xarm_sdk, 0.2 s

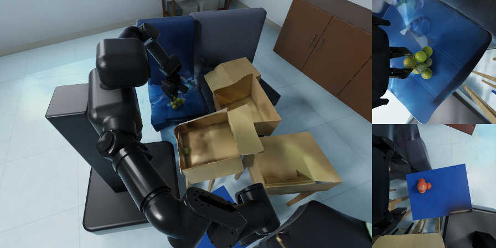R 352 -483 215, 0 0 -100, -3 100 0, 105. L 306 467 53, -4 -2 -100, -85 -53 4, 35. Camera 110 -566 1126, 17 57 -80, 96 -28 0
right.set_servo_cartesian([351.8, -483.4, 215.3, 179.9, -0.2, -178.6])
right.set_gripper_position(850)
left.set_servo_cartesian([306.0, 467.4, 52.9, 177.8, 0.3, -58.2])
left.set_gripper_position(282)

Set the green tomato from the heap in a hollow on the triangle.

right.set_servo_cartesian([352.0, -483.4, 215.3, 179.9, -0.2, -178.5])
left.set_servo_cartesian([307.7, 466.0, 52.0, 177.5, 0.0, -58.2])
left.set_gripper_position(394)
